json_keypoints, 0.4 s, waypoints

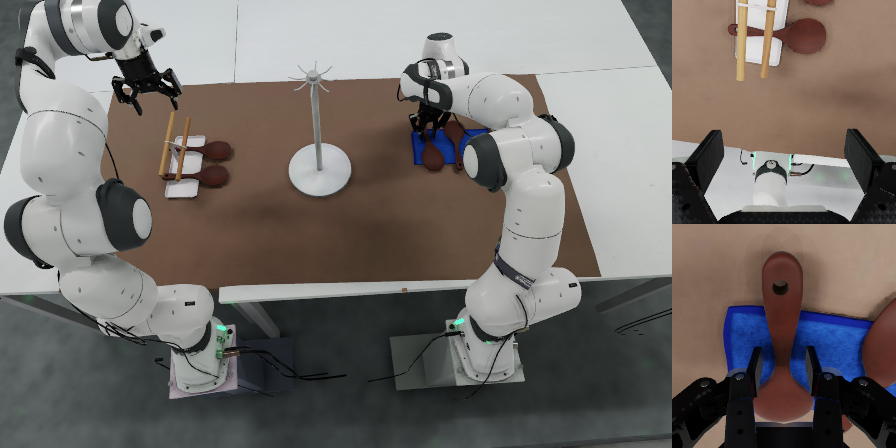R 623 -323 23, -24 -4 -97, 14 -99 1, 40. L 487 443 345, -20 -2 -98, 15 -99 -1, 88. Camera -240 -7 1156, 43 1 -90, -3 -100 -2
{"right": {"points": [651.5, -317.9, 139.3, 618.8, -293.2, 22.6, 627.3, -352.4, 23.0]}, "left": {"points": [511.0, 445.4, 462.4, 495.4, 389.6, 344.3, 479.5, 496.2, 345.2]}}

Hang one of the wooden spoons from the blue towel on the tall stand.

{"right": {"points": [652.6, -317.9, 139.6, 622.8, -312.9, 23.1, 625.6, -332.7, 23.2]}}
